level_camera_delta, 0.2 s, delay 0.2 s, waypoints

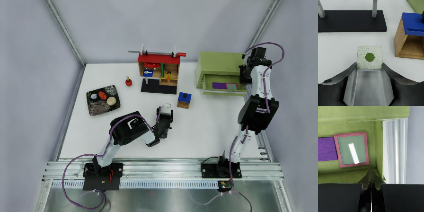R 465 780 614, 17 87 46, 98 -12 -13, 0. L 32 897 516, 15 6 99, 99 -3 -15, 39. Camera 951, -1 86 51, 100 1 0

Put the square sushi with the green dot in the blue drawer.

R500500500500499500501 L542511489499499502493
